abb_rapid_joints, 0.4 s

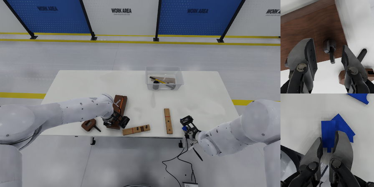R joints 22 -79 -96 -100 52 -1 -31, 415 -280 13, 47 20 -86, 46 -89 4, 19. L joints -11 -62 41 -76 52 -48 -20, 450 213 52, 0 1 -100, -90 43 0, 37. Camera 174 14 808, 56 2 -83, 3 -100 -1
T_ROB_R: MoveAbsJ [22.2,-78.8,-95.6,-100.3,51.5,-0.6,-31.3], vmax, fine, tool0;
T_ROB_R: g_MoveTo 18.6;
T_ROB_L: MoveAbsJ [-10.8,-62.2,40.8,-76.0,52.4,-47.9,-19.8], vmax, fine, tool0;
T_ROB_L: g_MoveTo 37.2;

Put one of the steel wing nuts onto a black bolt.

T_ROB_R: g_MoveTo 14.9;
T_ROB_L: MoveAbsJ [-10.7,-62.2,40.8,-76.0,52.1,-47.6,-20.2], vmax, fine, tool0;
T_ROB_L: g_MoveTo 0.0;
